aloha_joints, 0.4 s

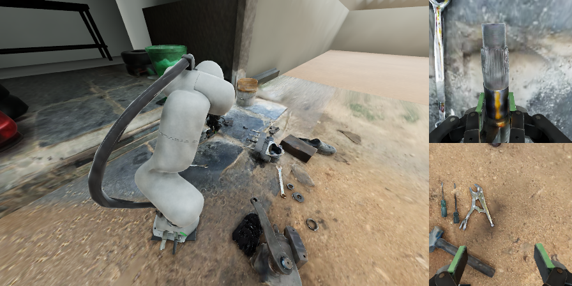R joints -9 -58 -30 -150 -12 121 -27, 302 -493 403, 46 0 -89, 2 -100 0, 90. L joints 55 30 24 -107 -15 133 37, 144 877 98, -1 -1 -100, 78 -63 0, 34. Camera 151 81 714, 0 73 -69, 100 0 0
[0.953, 0.527, 0.419, -1.866, -0.269, 2.322, 0.651, 0.37, -0.162, -1.007, -0.519, -2.624, -0.215, 2.104, -0.466, 1.00]

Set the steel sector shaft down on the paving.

[0.968, 0.548, 0.394, -1.897, -0.302, 2.392, 0.678, 0.00, -0.162, -1.007, -0.519, -2.624, -0.215, 2.104, -0.466, 1.00]
